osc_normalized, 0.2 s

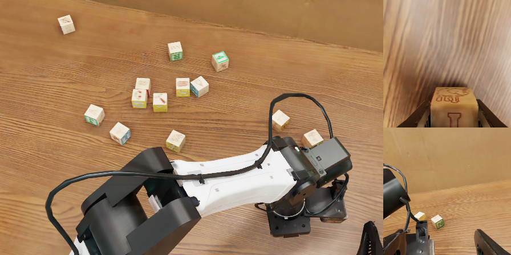R 246 -228 195, 99 13 -2, 13 -97 -21, 59. L 292 -108 25, 3 -21 -98, -97 -26 3, 30. Camera 2 10 819, 49 11 -87, 23 -97 0

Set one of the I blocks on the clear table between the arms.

[0.091, 0.033, -0.046, -0.063, 0.112, 0.067, -0.19, 0.036, 0.114, 0.049, -0.010, -0.002, 0.146, 0.63]
